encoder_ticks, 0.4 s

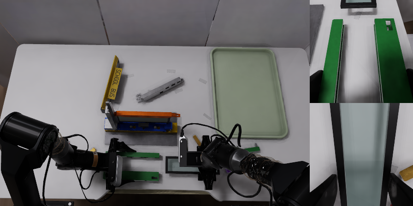R joints 42 96 -34 -4 31 -45, 168 -163 39, 1 0 -100, 100 0 1, 56. L joints -19 120 -20 67 -54 9, 164 76 21, 0 -79 -61, -100 2 -2, 93. Camera 32 2 929, 37 0 -93, 2 -100 1
2525,3136,1666,2004,2405,1538,56,1836,3414,1823,2807,1432,2152,93

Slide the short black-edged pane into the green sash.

2541,3176,1665,1998,2368,1567,16,1836,3414,1823,2807,1432,2152,51
